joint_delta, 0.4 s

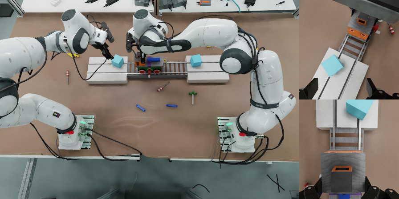R joints 38 43 24 -76 -17 116 -28, 422 81 177, -1 1 -100, 100 3 -1, 73. L joints -21 -21 -7 -150 -21 141 50, 397 278 266, 14 -28 -95, -90 -43 0, 88. Camera -248 14 1157, 36 2 -93, 1 -100 -2

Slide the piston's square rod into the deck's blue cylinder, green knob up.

R500499500498500499500513
